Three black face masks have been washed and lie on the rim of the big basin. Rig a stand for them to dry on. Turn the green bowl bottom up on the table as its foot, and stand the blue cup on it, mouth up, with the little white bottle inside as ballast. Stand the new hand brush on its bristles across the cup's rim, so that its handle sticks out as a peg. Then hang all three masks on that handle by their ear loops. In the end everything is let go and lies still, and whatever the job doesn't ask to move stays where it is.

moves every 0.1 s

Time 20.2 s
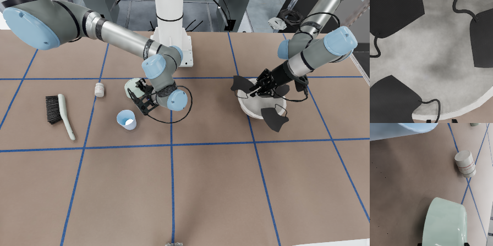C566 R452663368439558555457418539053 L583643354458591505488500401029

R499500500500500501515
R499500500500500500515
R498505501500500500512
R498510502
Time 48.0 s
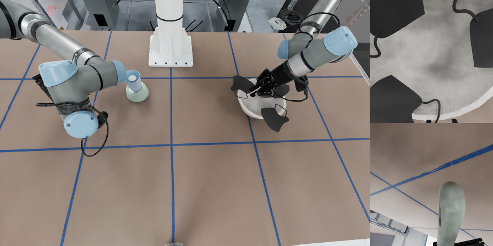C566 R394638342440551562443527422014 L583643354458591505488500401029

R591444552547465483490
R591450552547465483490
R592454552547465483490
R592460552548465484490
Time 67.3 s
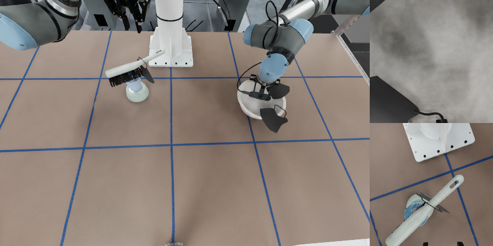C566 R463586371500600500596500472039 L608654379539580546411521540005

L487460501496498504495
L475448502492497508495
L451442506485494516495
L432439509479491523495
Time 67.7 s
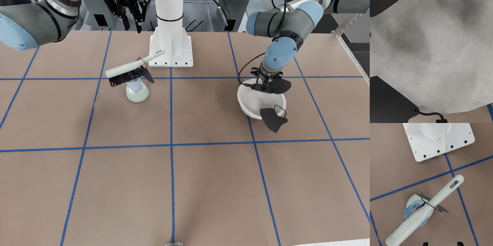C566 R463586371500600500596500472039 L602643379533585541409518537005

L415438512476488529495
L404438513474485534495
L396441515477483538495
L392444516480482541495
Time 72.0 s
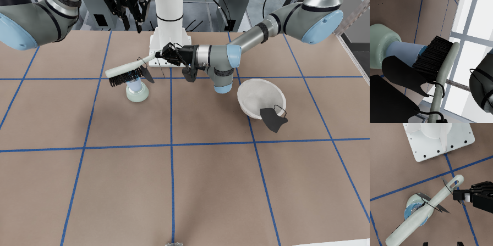C566 R463586371500600500596500472039 L476620382407526525468408477004

hold
L500500499500500500514
L500500499500500500509
L500500499500500500509
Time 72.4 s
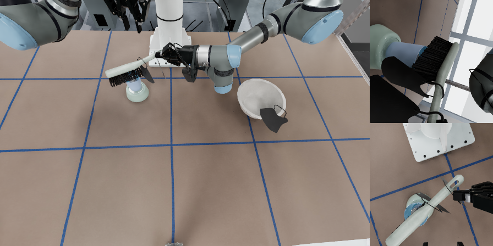C566 R463586371500600500596500472039 L476620382407526525468408477004

L500500499500500500509
L510497497
L520495495
L535491492
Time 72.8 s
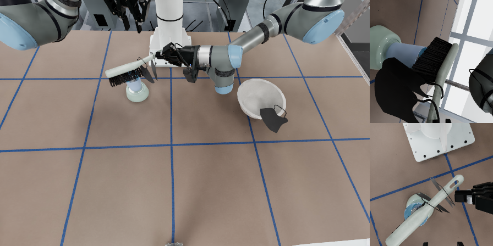C566 R463586371500600500596500472039 L477619381407526525468408477013

L548488489500499499500
L564492485502493495500
L577496482503488491500
L590505478505479484500
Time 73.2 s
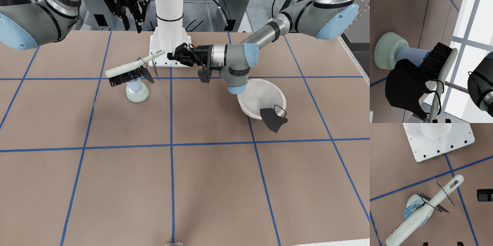C566 R463586371500600500596500472039 L491617378407529521466409474013

L600513476506472477500
L608519475506466472500
L613523474506463469500
L616525474504462466500
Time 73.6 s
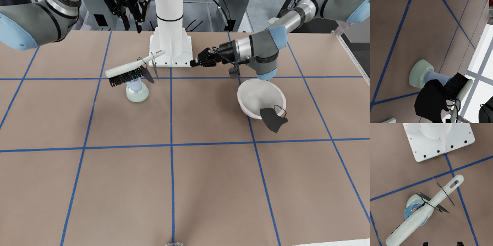C566 R463586371500600500596500472039 L516622371412548499457419460013

L618526474502462465500
L619526474500464463500
L620526474499465461500
L620526475497467460500
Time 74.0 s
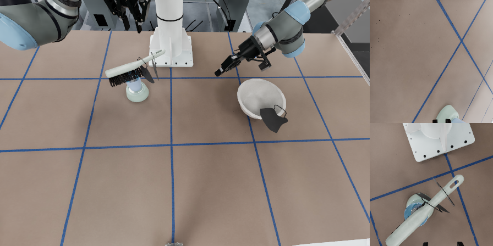C566 R463586371500600500596500472039 L544628365434571476449435444013

L620526476496469458500
L620526477494471457500
L621525477493474455500
L621525477493476454500
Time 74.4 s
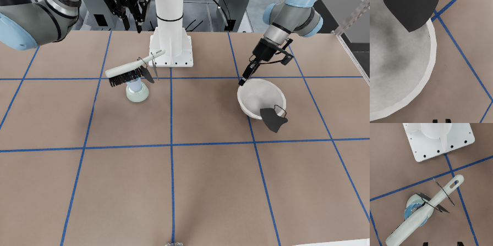C566 R463586371500600500596500472039 L572635358471587460445451433013

L621524477492478453500
L617522478492481454500
L612520480492483455500
L594516484494487462500
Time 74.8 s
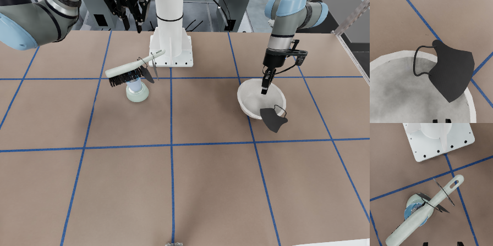C566 R463586371500600500596500472039 L600641352513587453442468425013

L576512487495490468500
L551508491497493478500
L531505495498496487500
L517503498499498493500
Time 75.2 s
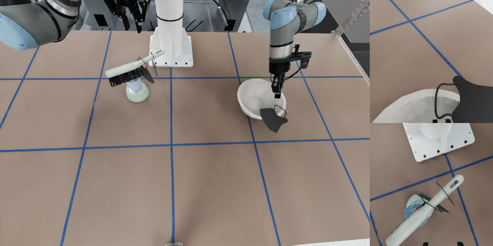C566 R463586371500600500596500472039 L615644350534581452442478422013

L508502499499499496500
L504501500
hold
hold
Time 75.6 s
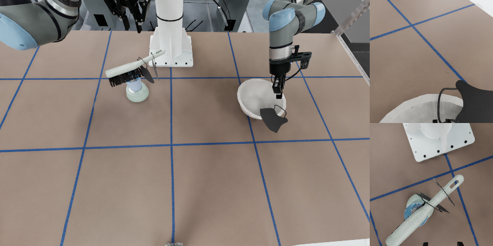C566 R463586371500600500596500472039 L616644350536580452442479422013

hold
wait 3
L504508494501502501500
L509516489502503501500
L513524484502504500500
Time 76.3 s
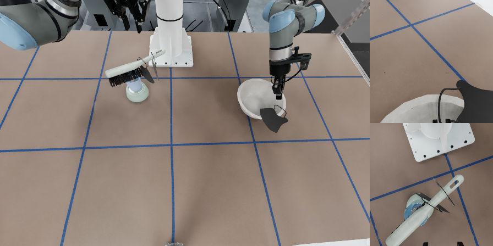C566 R463586371500600500596500472039 L617646349536580452441480422013

L515529480501503500500
L514528481
L512525483
L509518488
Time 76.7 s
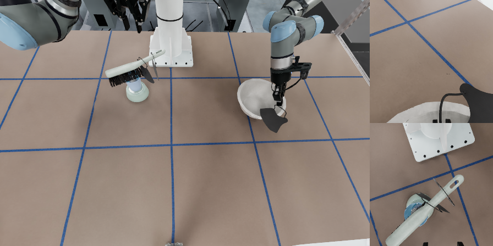C566 R463586371500600500596500472039 L620652345535580452439480423013

L506511492
L503506496
L501503498
hold
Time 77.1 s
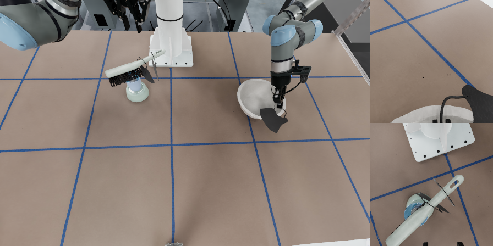C566 R463586371500600500596500472039 L621654343535580452439480423013

hold
hold
hold
hold
L501499500500500500486
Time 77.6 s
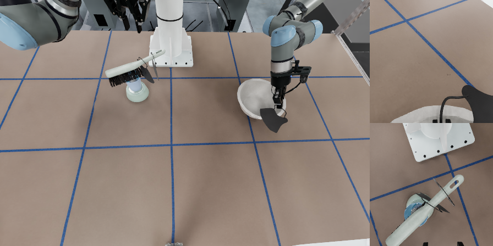C566 R463586371500600500596500472039 L621655343535580452439480423013

L501499500500500500486
L501499500500500500486
hold
L500488500500501500494
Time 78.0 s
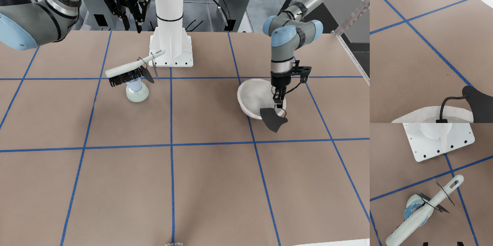C566 R463586371500600500596500472039 L622654343535580452439480423005

L499476501501501500494
L490467503502508501495
L482461506503515501495
L465465510504529502495
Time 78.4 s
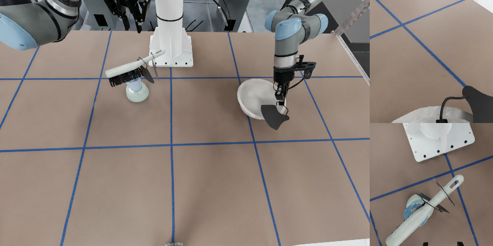C566 R463586371500600500596500472039 L620648344531581451435481427005

L451470514505540503495
L439475517506550503495
L432478520506556503495
L428479522504559502495
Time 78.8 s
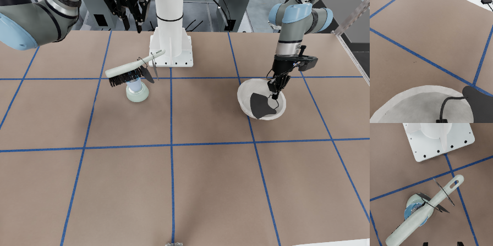C566 R463586371500600500596500472039 L609642346513584447415482450005

L426480523502561502495
L426480523499562502495
L426481523497562502495
L428482523493562502495
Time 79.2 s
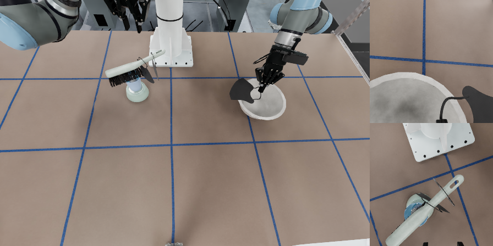C566 R463586371500600500596500472039 L590637352485585450402481497005

L430482522489562503495
L430482522485561504495
L432482521482560504495
L433482521478559505495
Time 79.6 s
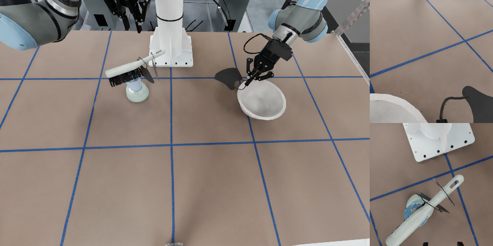C566 R463586371500600500596500472039 L571632358455579458418481553005

L433482521475557505495
L434483521472556506495
L435483521470554507495
L436483520467553508495
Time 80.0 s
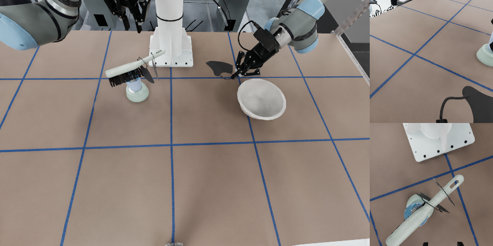C566 R463586371500600500596500472039 L555628362434568469453494588005

L437483520465551509495
L438483520463549510495
L439484519461547511495
L439484520459546512495
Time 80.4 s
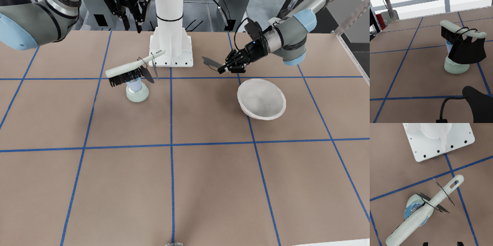C566 R463586371500600500596500472039 L540623367418555482492521598005

L439485520458545513495
L440485520457543514495
L440485520456542515495
L441485520455541516495
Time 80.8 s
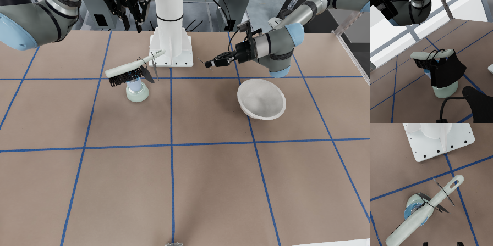C566 R463586371500600500596500472039 L526619372409541497521554581005

L441485520455540517495
L444485520456538517495
L446486519458536517495
L455488515464530515495
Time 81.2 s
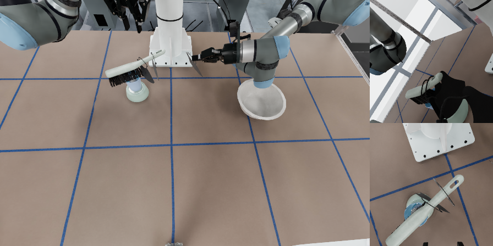C566 R463586371500600500596500472039 L512616377406530514533582547005

L464490512471524512495
L476494507480516509495
L485496504488510505495
L492498502493505503495
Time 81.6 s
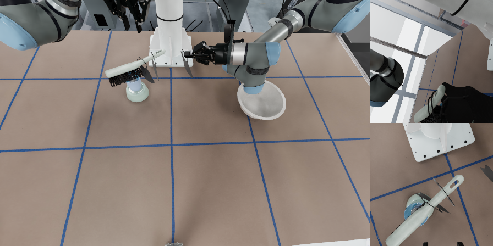C566 R463586371500600500596500472039 L506614379406526524532592524005

L495500501497503501495
L497500500
hold
hold
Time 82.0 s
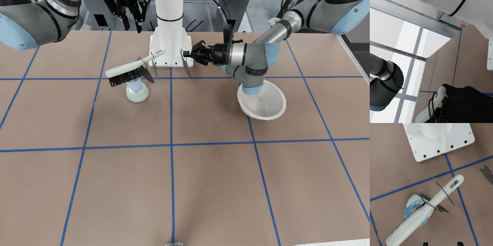C566 R463586371500600500596500472039 L505614379407526525532592522005

hold
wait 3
L491500507
L482499514
L467499525
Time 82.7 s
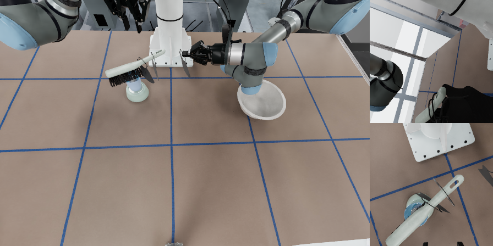C566 R463586371500600500596500472039 L503614380407526525532592522005

L456498534500499501495
L450499529
L448501522
L449504507
